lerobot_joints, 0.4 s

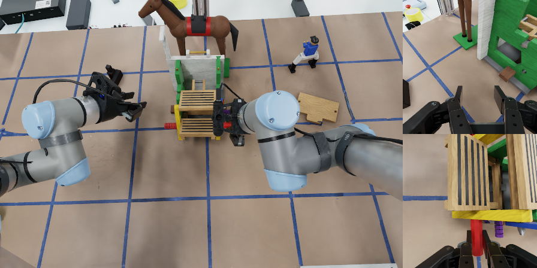R joints 103 -74 124 -165 -82 285, 515 -77 81, 35 23 -91, 94 -4 35, 18. L joints -78 -112 -129 5 55 42, 603 208 105, 56 -47 -68, -66 -75 -3, 49. Camera 175 -20 791, 40 4 -91, -2 -100 -5
{"right_j1.pos": 103.3, "right_j2.pos": -73.5, "right_j3.pos": 123.9, "right_j4.pos": -164.6, "right_j5.pos": -81.8, "right_j6.pos": 285.2, "right_grip.pos": 20, "left_j1.pos": -78.3, "left_j2.pos": -111.9, "left_j3.pos": -128.5, "left_j4.pos": 4.5, "left_j5.pos": 54.7, "left_j6.pos": 42.5, "left_grip.pos": 57}

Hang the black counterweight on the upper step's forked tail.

{"right_j1.pos": 103.3, "right_j2.pos": -73.5, "right_j3.pos": 123.9, "right_j4.pos": -164.6, "right_j5.pos": -81.8, "right_j6.pos": 285.2, "right_grip.pos": 0, "left_j1.pos": -81.0, "left_j2.pos": -115.4, "left_j3.pos": -115.3, "left_j4.pos": -12.0, "left_j5.pos": 66.4, "left_j6.pos": 15.5, "left_grip.pos": 57}
